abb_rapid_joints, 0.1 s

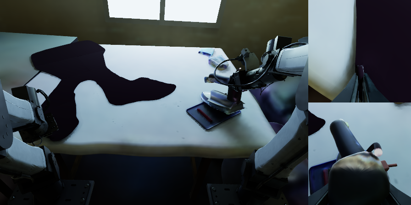R joints -18 82 52 -20 -24 -24, 374 -318 151, 68 21 -70, 27 -96 -2, 48. L joints 27 64 13 -2 -5 -8, 216 397 25, 49 35 -80, 60 -80 2, 9. Camera -219 -2 542, 77 0 -64, 2 -100 2
T_ROB_R: MoveAbsJ [-17.6,81.7,52.1,-20.3,-24.3,-24.0], vmax, fine, tool0;
T_ROB_R: g_MoveTo 48.1;
T_ROB_L: MoveAbsJ [27.1,63.8,13.0,-2.3,-5.1,-8.3], vmax, fine, tool0;
T_ROB_L: g_MoveTo 8.5;

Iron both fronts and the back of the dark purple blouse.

T_ROB_R: MoveAbsJ [-17.6,80.4,54.6,-19.1,-25.1,-24.8], vmax, fine, tool0;
T_ROB_R: g_MoveTo 7.5;
T_ROB_L: MoveAbsJ [43.6,73.2,19.1,2.7,9.8,11.8], vmax, fine, tool0;
T_ROB_L: g_MoveTo 0.0;
